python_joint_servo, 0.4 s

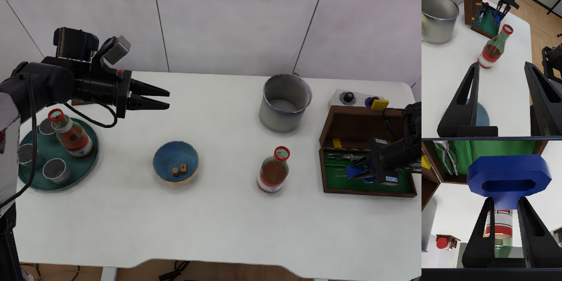R joints -15 134 -86 48 26 70, 365 -354 79, 4 43 -90, -100 -6 -7, 23. L joints -9 126 -98 25 -72 25, 415 106 286, 4 -96 -26, -89 -15 43, 47. Camera 52 -4 790, 48 2 -88, 4 -100 0
right.servo_j([-0.256, 2.338, -1.500, 0.830, 0.450, 1.217])
right.gripper.move(0.023)
left.servo_j([-0.148, 2.198, -1.715, 0.442, -1.257, 0.439])
left.gripper.move(0.047)

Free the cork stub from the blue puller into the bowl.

right.servo_j([-0.283, 2.418, -1.591, 0.888, 0.448, 1.274])
right.gripper.move(0.000)
left.servo_j([-0.149, 2.191, -1.710, 0.444, -1.255, 0.441])
left.gripper.move(0.048)
